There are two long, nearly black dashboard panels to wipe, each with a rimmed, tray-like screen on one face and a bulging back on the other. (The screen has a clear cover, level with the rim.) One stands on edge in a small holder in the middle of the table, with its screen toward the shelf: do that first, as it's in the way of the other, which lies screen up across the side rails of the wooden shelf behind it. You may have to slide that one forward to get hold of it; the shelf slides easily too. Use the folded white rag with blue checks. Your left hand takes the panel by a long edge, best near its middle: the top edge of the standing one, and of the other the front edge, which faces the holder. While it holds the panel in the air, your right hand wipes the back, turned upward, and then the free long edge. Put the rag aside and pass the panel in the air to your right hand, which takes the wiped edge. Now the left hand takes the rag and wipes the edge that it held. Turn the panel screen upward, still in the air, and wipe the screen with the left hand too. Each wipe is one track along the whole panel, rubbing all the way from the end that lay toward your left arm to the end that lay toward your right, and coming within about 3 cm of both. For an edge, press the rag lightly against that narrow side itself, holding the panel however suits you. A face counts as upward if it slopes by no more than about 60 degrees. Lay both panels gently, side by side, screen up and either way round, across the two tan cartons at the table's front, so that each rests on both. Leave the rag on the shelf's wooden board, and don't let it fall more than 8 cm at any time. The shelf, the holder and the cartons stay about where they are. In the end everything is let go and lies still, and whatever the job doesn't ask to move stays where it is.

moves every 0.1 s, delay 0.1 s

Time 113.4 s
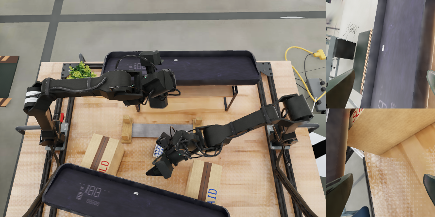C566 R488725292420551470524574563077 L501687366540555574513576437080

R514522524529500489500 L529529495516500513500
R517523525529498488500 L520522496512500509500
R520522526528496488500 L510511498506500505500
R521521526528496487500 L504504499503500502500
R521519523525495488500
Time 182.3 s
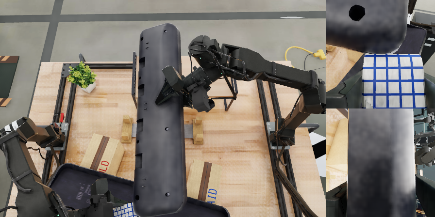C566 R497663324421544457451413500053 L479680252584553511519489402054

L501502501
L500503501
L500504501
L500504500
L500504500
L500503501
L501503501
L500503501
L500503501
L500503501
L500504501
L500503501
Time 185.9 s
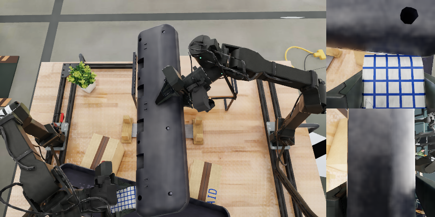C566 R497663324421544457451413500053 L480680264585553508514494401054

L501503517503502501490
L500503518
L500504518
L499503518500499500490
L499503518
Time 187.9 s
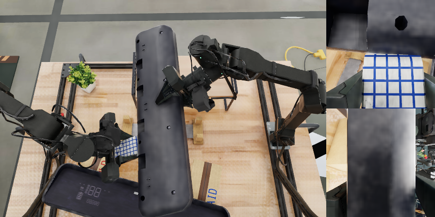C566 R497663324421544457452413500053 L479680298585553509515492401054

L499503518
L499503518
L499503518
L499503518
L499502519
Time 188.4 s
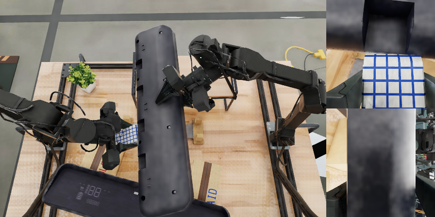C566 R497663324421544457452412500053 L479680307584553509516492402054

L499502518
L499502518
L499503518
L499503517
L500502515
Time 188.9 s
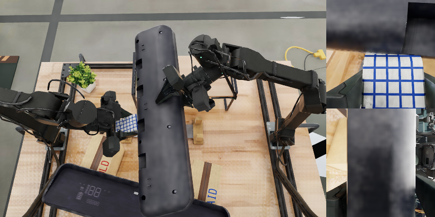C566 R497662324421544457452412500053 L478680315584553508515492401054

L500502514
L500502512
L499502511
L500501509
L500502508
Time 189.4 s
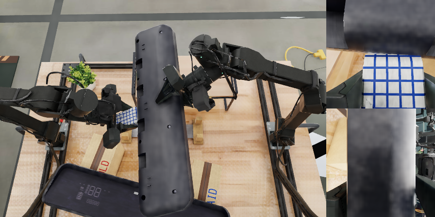C566 R497662324421544457452412500053 L478680321584554508515491401054

L500502506
L500502505
L500501503
L500501502
L500501502
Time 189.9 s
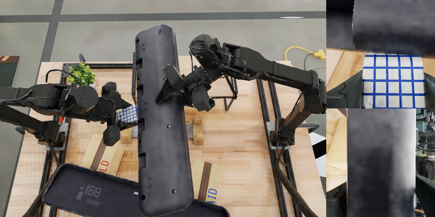C566 R497662324421544458452412500053 L478680322584554508515491401054

hold
L501502502
L501502502
L500502502
L500501502
L500502499
L499502497500501500490
L498502502
L499502506
L500503508
L499503510
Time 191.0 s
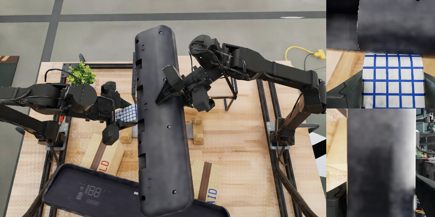C566 R497662324421544457452412500053 L477680323585553507514491401054

L499502514
L499502515
L499502517
L499503518
L498503519
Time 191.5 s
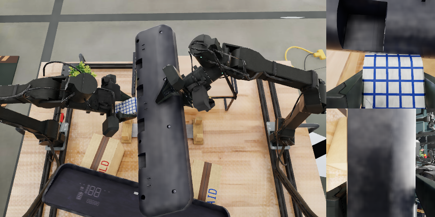C566 R497662324421544458452412500053 L477680330585553507514491401054

L498503519
L498502520
L499503520
L499503519
L500503519
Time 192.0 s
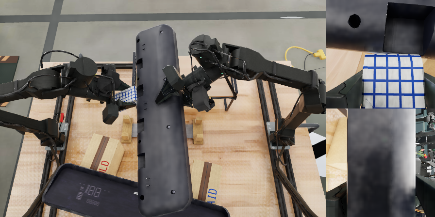C566 R497662324421544458452412500053 L476680339585553507514490402054

L500502519
L499503519
L500502519
L500502519
L500502518
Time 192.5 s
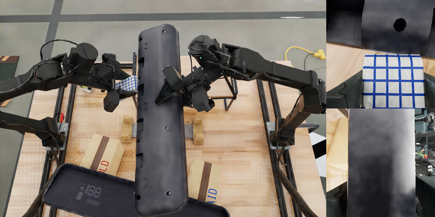C566 R497663324421544457452412500053 L476680349585552507515490402054

L500502519
L501503519
L501502519
L500503519
L500503519
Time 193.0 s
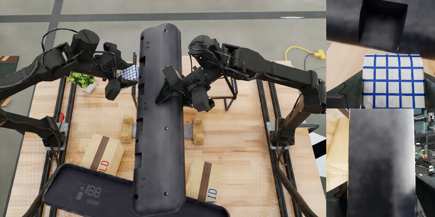C566 R497663324421544457452412500053 L476679359585552507515490402054

L501504519
L501503519
L501502518
L500503519
L500503519
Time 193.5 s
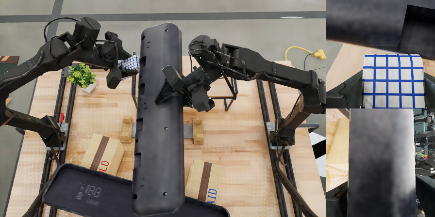C566 R497663324421544457452413500053 L476679368585552508515490402054

L500503518
L501502518
L501504519
L501504519
L501503519
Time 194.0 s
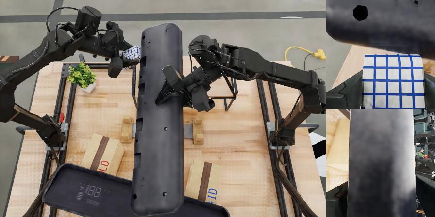C566 R497663324421544457452413500053 L477679378585551508515490402054

L501503518
L500503519
L501503519
L501503519
L501503518
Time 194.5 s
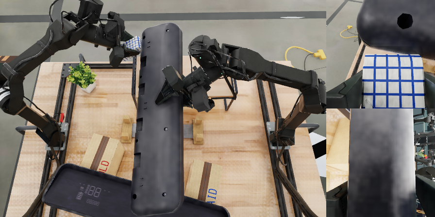C566 R497663324421544457452413500053 L477678388585551508515489402054

L501502518
L501503519
L502502519
L502503518
L503502517
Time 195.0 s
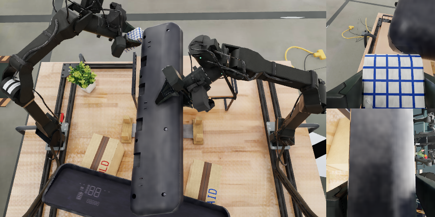C566 R497663324421544457452413500053 L478678397585551507515489402054

L503502513
L502502509
L501503504
L500504501
L499504500
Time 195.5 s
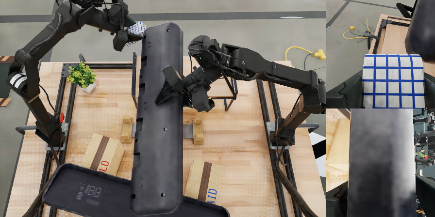C566 R497663324421544457452413500053 L479678402585551507515489402054

L499504500
L500504500
L500504500
L500504500
L500504500
L500504500
L500504500
L500504499
L500503500
L499504500
L499503500
L500505500
L500505500
L500504500
L500503500
L500504500
L499503500
L500503500
L499503500
hold
L500502500
L500502500
hold
L499503500
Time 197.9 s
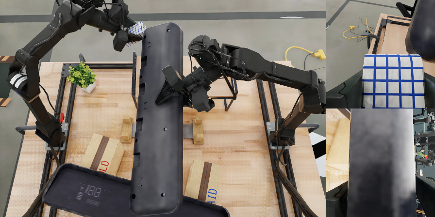C566 R497663324421544457451413500053 L479678402585552507515489402054

hold
L500503500
L500502500
L500502500
L500501502
L502502503
L502501506
L503501509
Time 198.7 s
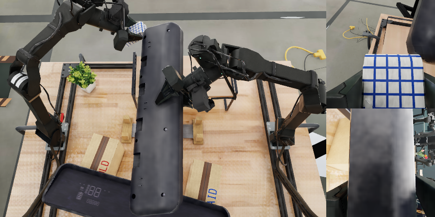C566 R497663324421544457451413500053 L479678403585552507515489402054

L499503511
L494505511
R503495498498501502490 L487508507
R507490496495501504490 L483510503
R516478493490503510490 L483508500498500500490
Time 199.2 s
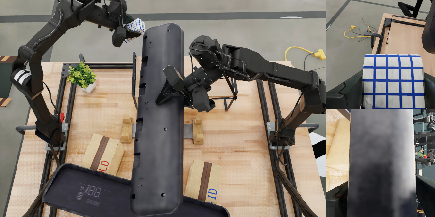C566 R497662324420542457453412502053 L476680407585552507515488402054

R523467490486504515490 L484505497
R525462487480505516490 L487502496498500500490
R523460487476505516490 L489501494498501500490
R517467489472506513490 L489499495498501499490
R511471492471507510490 L489500495
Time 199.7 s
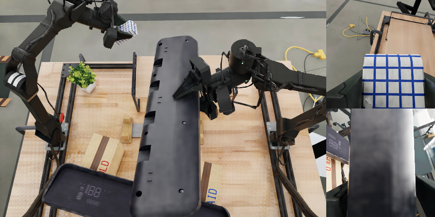C566 R508645318410507456476409534053 L469680406586551506515486402054

R507475493470506507490 L489500495497501500490
R505475493469505507490 L489500494
R504477495469505507490 L489499495498501499490
R503481497469505506490 L490500495
R501488501469503505490 L489500495498500499490
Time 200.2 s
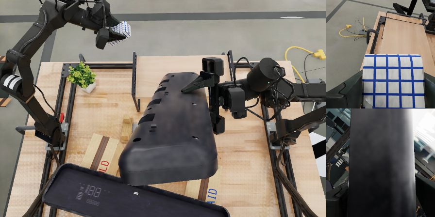C566 R510634314407476471492437577053 L464679403587549503513484402054

R499492503468502505490 L489499495497500499490
R497494506468502504490 L489500494497501499490
R496497506468502503490 L489499494
R495501508468502501490 L489499494498501500490
R495503509468502500490 L489499495497501499490
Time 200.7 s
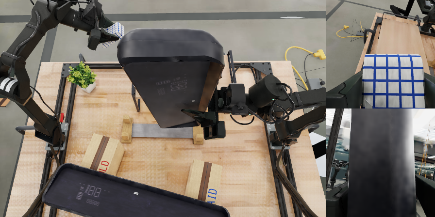C566 R509632316408461494500486599053 L458677401588548501512481403054

R494507510469502497490 L489500495497501499490
R494509511469502495490 L489500495
R494510511469503494490 L489500495498500500490
R494511511469503493490 L489499495498500499490
R494514510469504493490 L490499494498501499490
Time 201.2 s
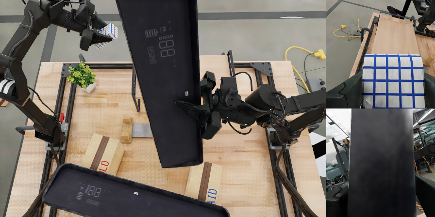C566 R507637320406472519507538592053 L453676398589546499510478403054

R494516511470505492490 L490499494498501499490
R493521511470507491490 L489499494498501499490
R493524511471508490490 L489498494498501499490
R493528510471509489490 L493498495
R493528511472510489490 L497496495498501499490
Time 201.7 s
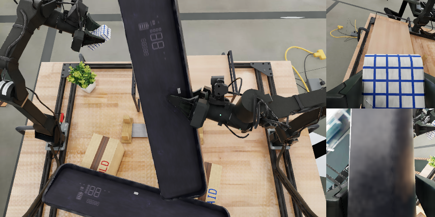C566 R503649324408506539529578556053 L447674396590544497508476403054

R492530509473511488490 L510492497
R490531508474511487490 L521489498
R488530506477511485490 L534485499
R487529505480511484490 L540482500
R490521503486508488490 L543482501
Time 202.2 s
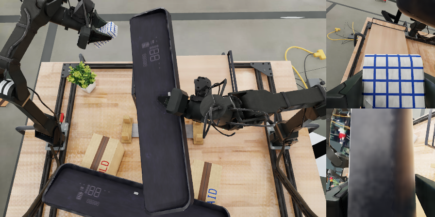C566 R499663327421542545553583516053 L457669395590543495507475404054

R493515501491506491490 L542483501
R496507501497503496490 L537489501
L533495501
L525500500
R501499502 L519504501
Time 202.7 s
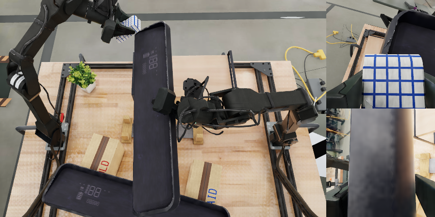C566 R496668326429554545562578504053 L478662394590544495507474404054

R501500502 L511505501
L507505501
L503504501
L502503500
L500502500
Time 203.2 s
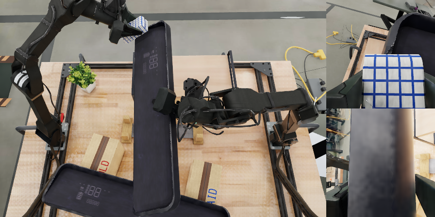C566 R496668327429554545562578504053 L481663395590544495507475404054

L500502501
L500502501
L500502500
L500503501
L500503500
L500503500
L500503500
L500502500
hold
L500502500
hold
L500502500
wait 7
L500504500500498500490
L500507499501497500490
L501507499
L503506499
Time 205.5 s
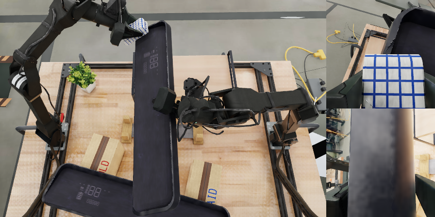C566 R497668327429554545562578503053 L481666395590544498510474404054

L503504499
L501501499
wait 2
L501502499
hold
L500501497499501500490
L499500494498501500490
L499500488
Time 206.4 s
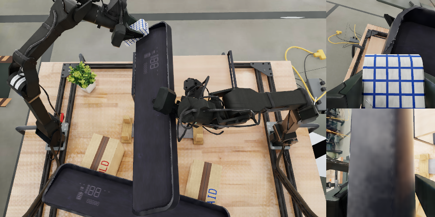C566 R497668327429555545562578503053 L481666394590544498511475404054

L500500482500502500490
L501501477
L501501475501502500490
L502501473501502500490
L502502473501502501490
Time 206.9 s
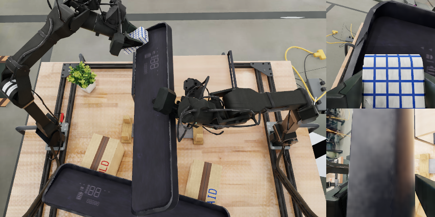C566 R497668327429554545562578503054 L482666385590544496508475403054

L501501474501502500490
L501501474501502500490
L501501475501502500490
L501500474
L501500474501502500490
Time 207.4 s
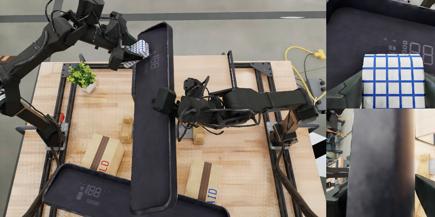C566 R497668327429554545562578504054 L482666371589545494505478403054

L501500474502502500490
L500501475
L501501474501502500490
L500501474
L501500474501502500490
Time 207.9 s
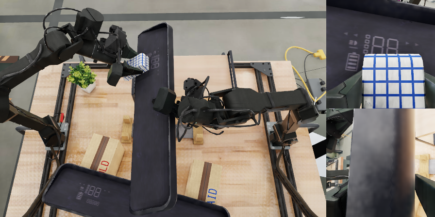C566 R497668327429554545562578504054 L483667358589545493502480402054

L501500474
L501500475502502500490
L501500474
L500500475501502500490
L500500474501502500490
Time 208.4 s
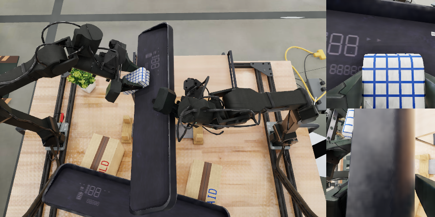C566 R497668327429554545562578504054 L483666345589546491499483401054

L500501474501502500490
L500500476501502500490
L500500478
L501500482501501500490
L501500485
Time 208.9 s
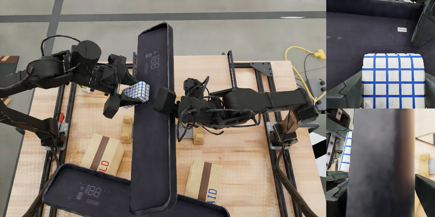C566 R497668327429554545562578504054 L484666333588546490496485401054

L500500491
L500501494501501500490
L500500497
hold
hold
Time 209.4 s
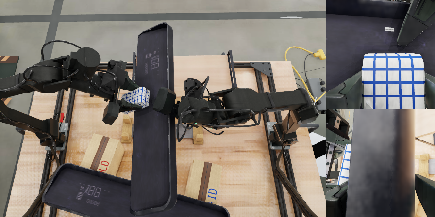C566 R497668327429554545562578504054 L484666330588546489495486401054

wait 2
L500500499498501500490
L500500499496502500490
L500500496497502500490
L500500494
L500500490
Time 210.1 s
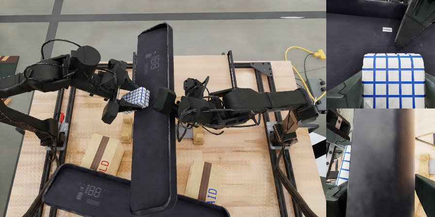C566 R497668327429554545562578504054 L484666329588545486493483402054

L500500488501501500490
L500500485
L500500484
L501501481501501500490
L501499479501502500490
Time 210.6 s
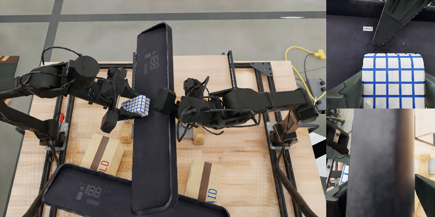C566 R497668327429554545562578504054 L484666322588546486492485402054

L501501477
L501500476501502500490
L501501475
L501501475501501500490
L501500475501501500490
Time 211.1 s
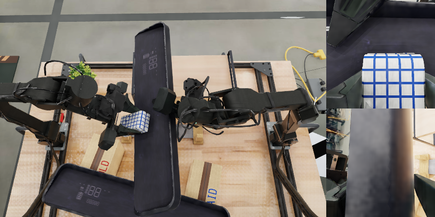C566 R497668327429554545562578504054 L484666309587546484488487402054

L501500475501502500490
L502500475501502500490
L502500475502502500490
L502501475
L502501475501501500490
